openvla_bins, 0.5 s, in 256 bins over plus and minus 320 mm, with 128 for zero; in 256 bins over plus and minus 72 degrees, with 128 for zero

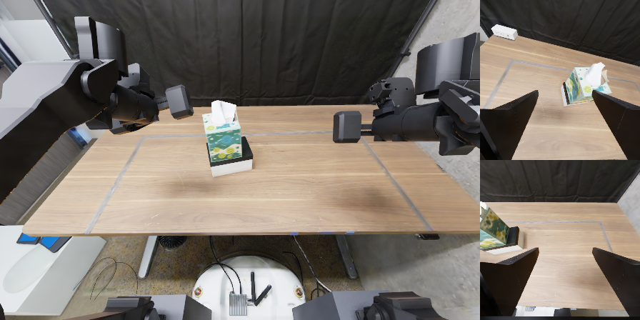R 282 -73 428, -2 -11 99, 100 -2 2, 86. L -188 -111 454, 11 -11 99, 97 -21 -13, 86. Camera 545, -1 -69 -73

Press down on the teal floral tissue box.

128 128 128 128 128 128 254 143 108 156 112 149 89 255
